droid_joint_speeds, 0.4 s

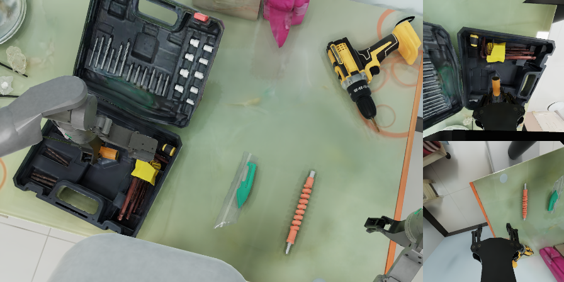R joints 102 81 -126 -120 -25 -31 63, 278 -321 149, 0 0 -100, 27 96 0, 71. L joints -47 64 74 -113 11 49 -71, 312 266 83, -1 1 -100, -100 -1 1, 21. Camera 112 -27 1075, 27 7 -96, 26 -96 0

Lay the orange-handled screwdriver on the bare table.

[0.00, 0.00, 0.00, 0.00, 0.00, 0.00, 0.00, 0.00, -0.05, 0.03, -0.01, -0.05, -0.01, 0.02, -0.07, 1.00]
